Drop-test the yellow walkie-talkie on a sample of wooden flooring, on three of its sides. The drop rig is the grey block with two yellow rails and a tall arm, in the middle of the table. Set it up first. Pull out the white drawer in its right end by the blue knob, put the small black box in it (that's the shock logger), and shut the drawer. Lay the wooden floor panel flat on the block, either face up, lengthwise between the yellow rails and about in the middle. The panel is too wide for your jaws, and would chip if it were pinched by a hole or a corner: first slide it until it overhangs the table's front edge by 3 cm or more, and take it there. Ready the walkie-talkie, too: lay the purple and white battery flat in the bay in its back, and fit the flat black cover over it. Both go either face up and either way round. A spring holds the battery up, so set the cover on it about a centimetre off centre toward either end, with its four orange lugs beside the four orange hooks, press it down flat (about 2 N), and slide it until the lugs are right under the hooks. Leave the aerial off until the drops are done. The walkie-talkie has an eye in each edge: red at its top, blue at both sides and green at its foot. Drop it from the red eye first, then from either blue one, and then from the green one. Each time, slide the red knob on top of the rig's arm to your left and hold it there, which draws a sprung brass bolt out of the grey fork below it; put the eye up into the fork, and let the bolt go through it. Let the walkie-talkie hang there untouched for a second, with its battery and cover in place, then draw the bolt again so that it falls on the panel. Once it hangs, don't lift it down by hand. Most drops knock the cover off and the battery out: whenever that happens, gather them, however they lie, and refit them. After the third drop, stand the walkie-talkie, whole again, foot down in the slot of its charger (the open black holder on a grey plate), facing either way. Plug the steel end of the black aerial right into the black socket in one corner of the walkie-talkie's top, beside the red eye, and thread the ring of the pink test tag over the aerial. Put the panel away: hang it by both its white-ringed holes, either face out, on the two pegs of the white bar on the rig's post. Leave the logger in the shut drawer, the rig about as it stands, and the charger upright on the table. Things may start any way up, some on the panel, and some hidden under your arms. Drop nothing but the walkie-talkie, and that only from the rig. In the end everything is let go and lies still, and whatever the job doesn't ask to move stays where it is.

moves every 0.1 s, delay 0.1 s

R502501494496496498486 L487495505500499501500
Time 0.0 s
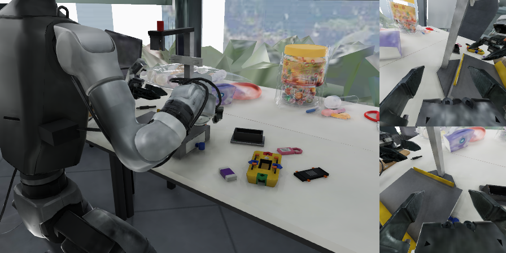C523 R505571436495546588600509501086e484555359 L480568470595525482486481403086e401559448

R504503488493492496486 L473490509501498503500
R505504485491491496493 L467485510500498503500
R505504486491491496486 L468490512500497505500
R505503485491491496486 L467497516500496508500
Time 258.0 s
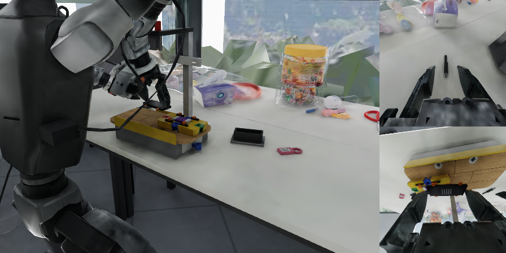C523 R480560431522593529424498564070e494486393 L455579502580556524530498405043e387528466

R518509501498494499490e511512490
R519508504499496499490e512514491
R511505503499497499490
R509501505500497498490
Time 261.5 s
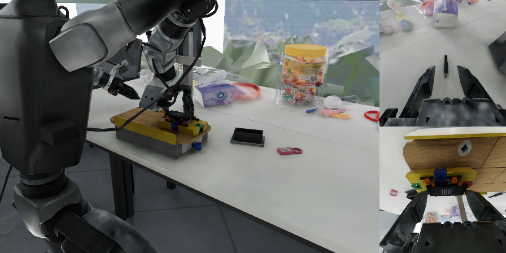C523 R492567433521593531417500556070e501496386 L455579502580556524530498405043e387528466

R499506499
R499506498499500500490e503507500
R500506497
R499503498
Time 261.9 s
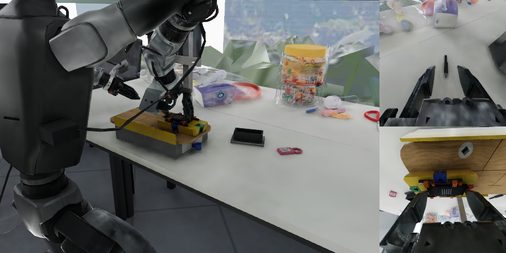C523 R492569433521593531417500556070e502497387 L455579502580556524530498405043e387528466

R499501498
R499501498
R499502498
R500502499
R500501499
hold
R499501498
hold
R501501498
R503501497
R505501496499501500490
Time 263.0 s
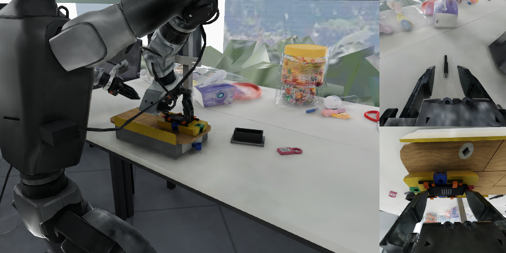C523 R492570433521593531417500556070e502498387 L455579502580556524530498405043e387528466

R506501495
R505501495
R506501495
R505501496
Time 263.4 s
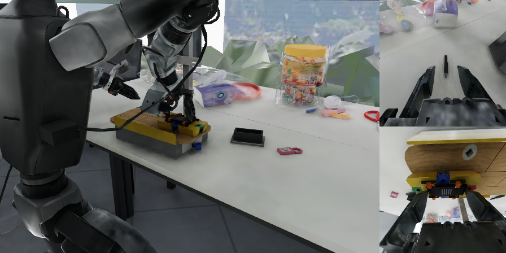C523 R493570432521593531417500556070e502498385 L455579502580556524530498405043e387528466

R503501497
R502501498
R502501498
R502501498
R502501498
R502501499
R501501499
R501501499
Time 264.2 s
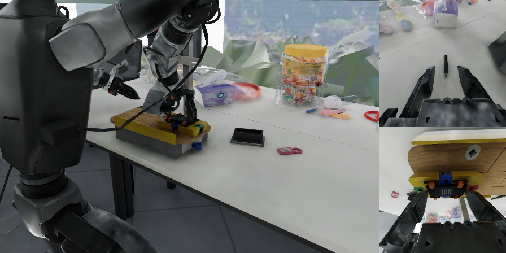C523 R494570431521593531417500556070e502498384 L455579502580556524530498405043e387528466

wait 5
R502501499
R502501498
R502501498
R502501499
R500500500
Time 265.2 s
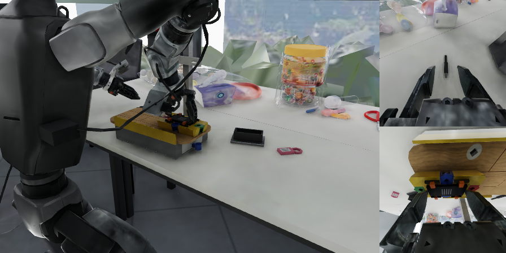C523 R494570431521593531417500556070e502498384 L455579502580556524530498405043e387528466

R499500501
R499500500500500500514
R500500500500500500509
R499500500501500500506
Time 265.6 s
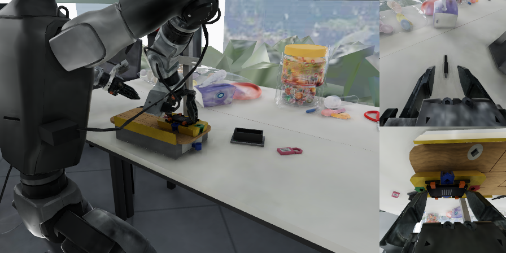C523 R495570431522593530417501556074e502498384 L455579502580556524530498405043e387528466

R497500502
R497501501
R498500501
R498494501
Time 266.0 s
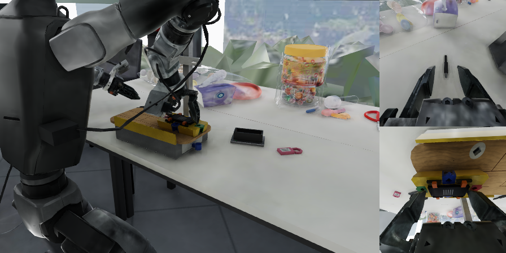C523 R495570431522593531418501557078e502498384 L455579502580556524530498405043e387528466

R497487501
R497488502
R497492504
R497495504
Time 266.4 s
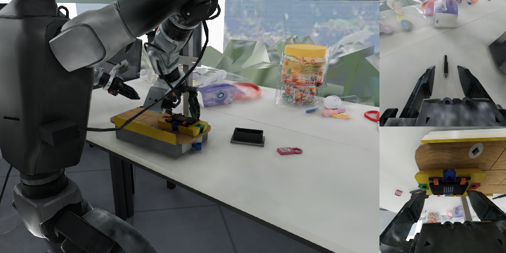C523 R495568430522593529417502556078e502497383 L455579502580556524530498405043e387528466

R498495505
R498495505
R498495506
R498496504
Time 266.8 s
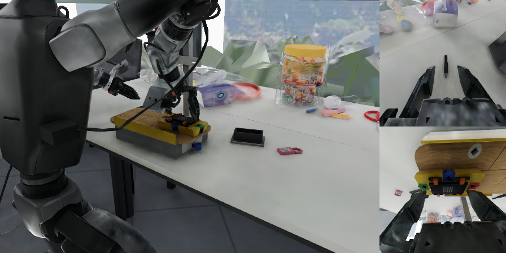C523 R495567430522593530417502556078e502497383 L455579502580556524530498405043e387528466

R499498503
R500499502
hold
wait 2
R500495500500505502500 L505509500500500500487
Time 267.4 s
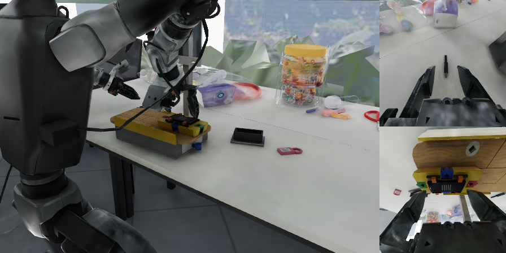C523 R495567431522593531417501556078e502496382 L455579502580556524530498405043e388529466

R501491499499510505500 L509518501500500500487
R501492498499516507500 L509521503500499500488
R502497497498519509500 L505521504500499501494
R502499498499521509500 L503518503
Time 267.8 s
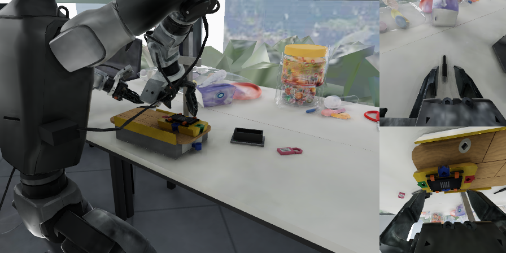C523 R494564431519594528424496565078e501496382 L459584502580555524531496405028e391533467

R502500499499522509500 L503516502
R502500499499522509500 L501510501
R502500499498523510500 L499506500
R502500499498522510505 L498503499
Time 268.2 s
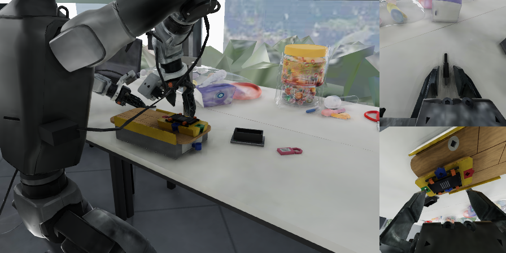C523 R495564431514597522447489584078e502496382 L460588503580555525532497405026e395536466

R502500499498522509505 L499503498
R501500499499522509500 L499503498500501501474
R500500500499522509500e503507500 L499503498500501501474
R500501500499522510500 L499503498500501501488
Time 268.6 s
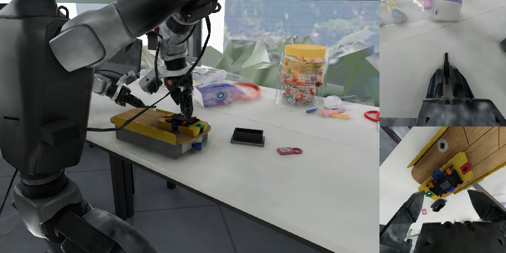C523 R496564431509598517468487594082e502497383 L460588503580555525531497405012e395536466

R500499502499522509500 L499502499500501501490
R499497504500522509500 L499502499500500501491
R498499504499522509500 L499502499500500501491
R496500504499522509500 L499502499
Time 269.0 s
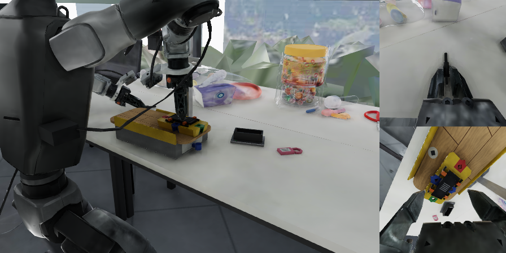C523 R495564431501599514498486599082e503499384 L460588503580555524531497405010e395536466

R495500505499522509500 L499502500
R494500507500522510500 L499502500
R493500508500522510500 L499502500
R493499508500521509500 L499502500
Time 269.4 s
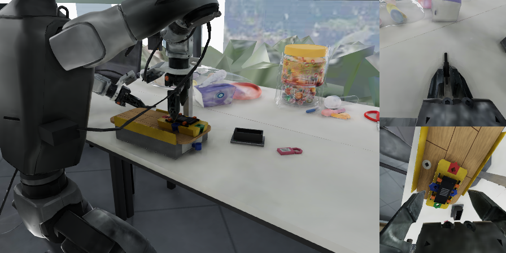C523 R493565433494599512525490596082e503499386 L460588503580555524531498405010e395536466

R494498508500519507500 L499502500
R495499507500515506500 L499502500
R495499507500514506500
R495499507500515507500
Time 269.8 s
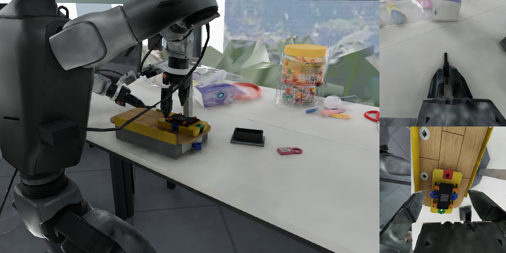C523 R491565434489599513542493591082e503500389 L460588503580555524530498405010e395536466

R495499507500515506500
R497499505500510504500
R499498503501505502500
R501498502
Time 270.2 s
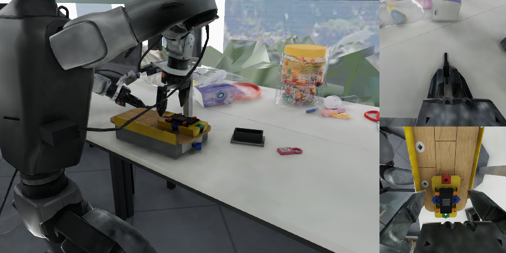C523 R490565435485598514554497584082e503501390 L460588503580555524531498405010e395536466

R501498502
R501499502
R501499502
hold
hold
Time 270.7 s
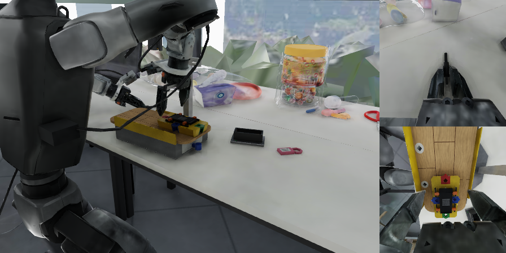C523 R490565436485598514555497583082e503501390 L460588503580555525531498405010e395536466

hold
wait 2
R499511500498500499500 L500494499
R498520499 L500488499
R499522500497500499500 L500486500
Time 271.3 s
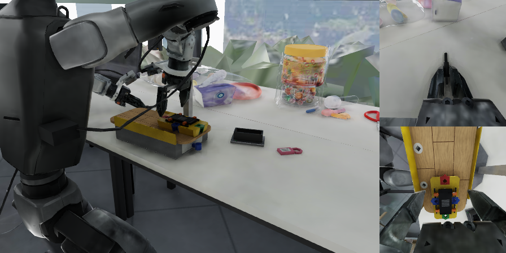C523 R490567436484598514555497583082e503502391 L460588503579556525531498405010e394536466

R501518499 L502482501
R501514501 L505477503500500497491
R501511500 L506474503501500495491
R501507501 L508477504502500495491
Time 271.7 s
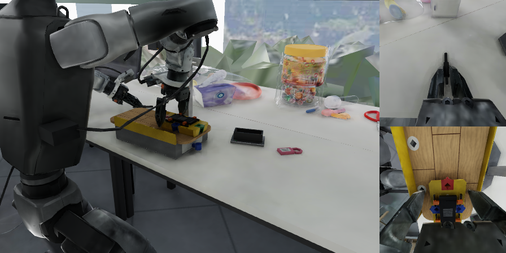C523 R489574436484598512556499583082e503505393 L458586501577560523531497405010e392533467

R501503500 L508478505502500495491
L508477505502500495491
L507475506502499494491
L507475505502499494491
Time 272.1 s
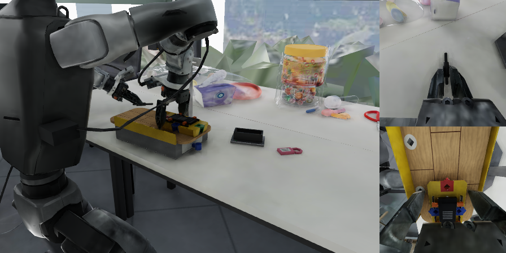C523 R489574436484598512556499583082e503506394 L458584501577560523531497405010e391531467

L508475505502500494491
R500501500500500499460 L508478505502500495491
R500501500500500499460 L508481505502500495491
R499500499500500500460 L507483505502500495491
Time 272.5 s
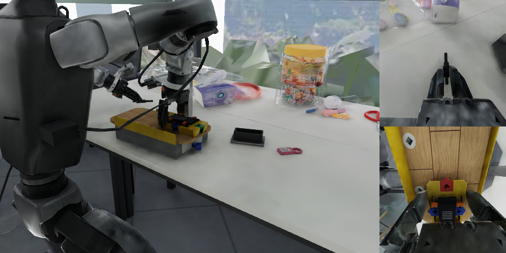C523 R489574436485598512556498583066e503506394 L458582501577560523531497405010e390530467

R499500499500500500460 L507482506503500494491
R500500500500500500460 L507482506503500494491
R501500500500501499460 L507482506503500494491
L506487504502500496491
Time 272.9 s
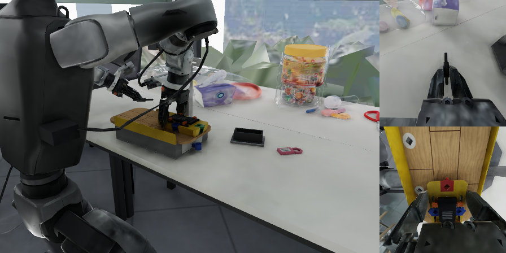C523 R489574436485598512556498583064e503506394 L458580502577559524531498405010e390529467

L504492502
L502496501
L501498501
hold
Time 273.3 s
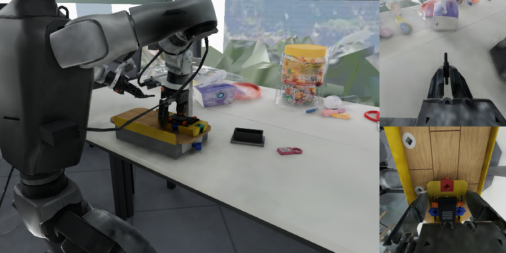C523 R489574436486598512556497583064e503506394 L459578503579556524531498405010e390529467

hold
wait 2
R504488497501501501490 L504494487500507500491
R508475495501503501490 L508488474499515500491
R513475490504510502490 L510486463499521501491
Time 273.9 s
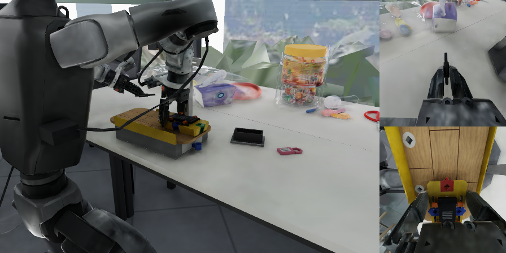C523 R491572436486598513557497582064e503505392 L460576501580555521527498404010e390528467

R516484488506515503490 L510488460500523502491
R518491486508519504490 L509492460500523502491
R519492489509519504490 L509493460500522502491
R520492489509519504490 L509495461500522502491
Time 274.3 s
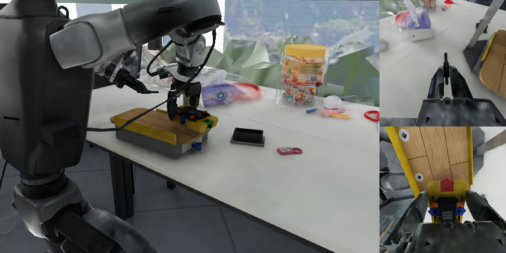C523 R498567430487597522572494569064e504503381 L464570489584555500501497400010e390525468

R520490490510519504490 L509496461500522502491
R519488492510519504490 L508498462500522502491
R519487493510519504490 L508499460499523502491
R519487494510519504490 L508500461500523503491
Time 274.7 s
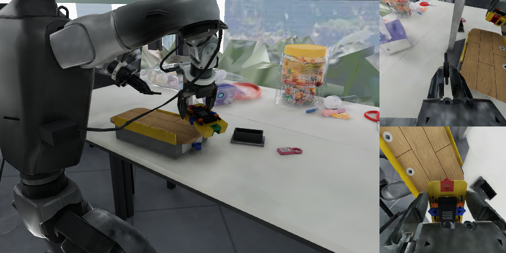C523 R506564425491593535588491547064e503503370 L468567476580555478475497403010e392524469

R522486495510520503490 L508500462500522502491
R522486496510520503490 L507501462500522502491
R521487496510520503490 L507501462500522502491
R521487497510521503490 L508501463500522502491
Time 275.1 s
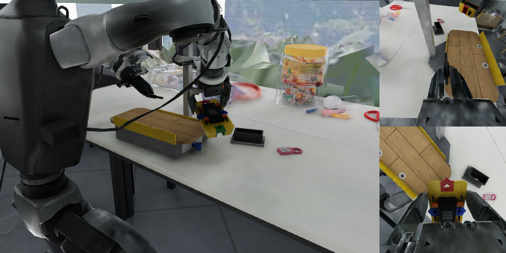C523 R513561421498589545597490523064e500503363 L472566463571556456450496414010e398524470

R520488498511521504490 L507502465500521502491
R520489499511521504490 L507505465501521502491
R520489499511521503490 L507506466501521502491
R519489501511521503490 L506506472501518501491
